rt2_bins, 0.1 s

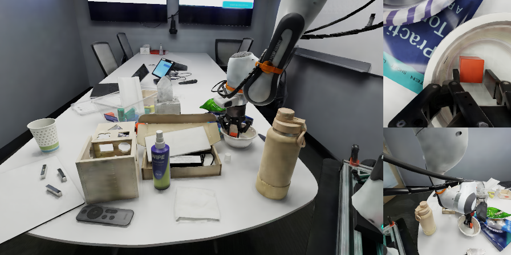R 481 -181 30, 4 -17 -98, -97 -22 0, 38. Camera 189 562 449, 51 -74 -45, -82 -58 2

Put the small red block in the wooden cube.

0 128 128 128 128 128 128 144
